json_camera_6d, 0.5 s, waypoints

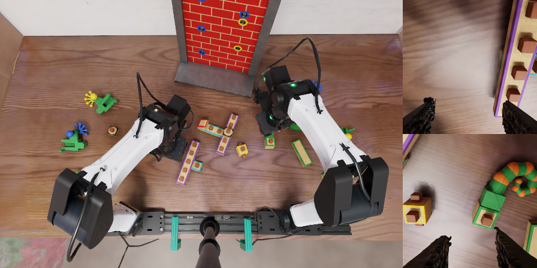R 214 -20 805, 0 30 95, 93 -34 11, 36. L -100 62 804, 0 38 93, 95 28 -11, 52. Camera 873, -1 -34 -94
{"right": {"position": [0.214, -0.020, 0.805], "rotation": [-0.361, -0.890, 0.279, 0.932, -0.344, 0.111], "gripper": 0.036}, "left": {"position": [-0.100, 0.062, 0.804], "rotation": [0.300, -0.883, 0.360, 0.954, 0.279, -0.109], "gripper": 0.052}}

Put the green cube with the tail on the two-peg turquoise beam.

{"right": {"position": [0.231, -0.011, 0.798], "rotation": [-0.849, -0.498, 0.179, 0.529, -0.790, 0.310], "gripper": 0.035}, "left": {"position": [-0.280, -0.026, 0.823], "rotation": [0.307, -0.896, 0.321, 0.951, 0.286, -0.114], "gripper": 0.053}}
